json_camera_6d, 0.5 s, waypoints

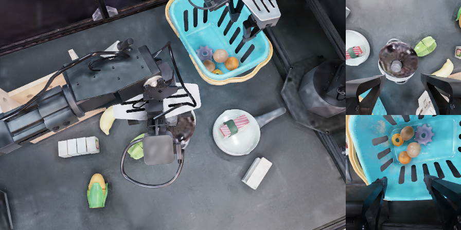R 153 -197 622, -9 42 90, -32 -87 37, 54. L -24 -2 574, 5 31 95, -99 13 1, 63. Camera 704, 1 -27 -96
{"right": {"position": [0.153, -0.197, 0.622], "rotation": [-0.944, 0.254, -0.212, -0.318, -0.872, 0.372], "gripper": 0.054}, "left": {"position": [-0.024, -0.002, 0.574], "rotation": [0.118, 0.943, -0.313, -0.992, 0.129, 0.015], "gripper": 0.063}}

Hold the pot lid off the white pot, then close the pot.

{"right": {"position": [0.141, -0.214, 0.654], "rotation": [-0.944, 0.215, -0.250, -0.306, -0.852, 0.425], "gripper": 0.054}, "left": {"position": [-0.006, 0.001, 0.628], "rotation": [0.109, 0.891, -0.441, -0.994, 0.091, -0.062], "gripper": 0.064}}
